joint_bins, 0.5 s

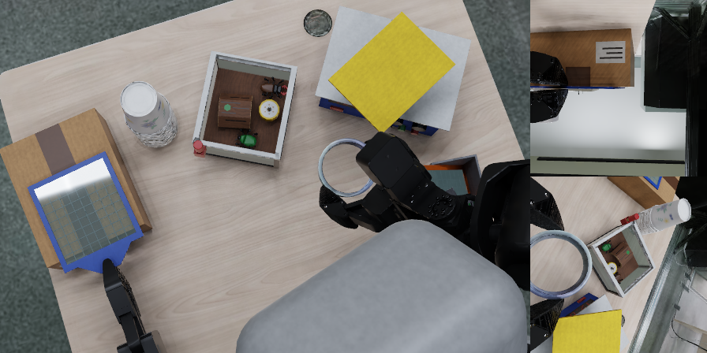R joints 19 -33 16 -149 -47 72 -30, 296 -111 195, 56 26 -79, 46 -89 3, 79. L joints 27 23 -33 -79 127 -27 -60, 275 258 86, 100 9 0, 0 0 100, 3. Camera 157 50 1233, 15 -5 -99, -31 -95 0

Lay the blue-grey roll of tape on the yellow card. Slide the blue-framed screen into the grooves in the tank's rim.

96 83 94 154 108 124 199 191 128 128 128 128 128 128 128 0
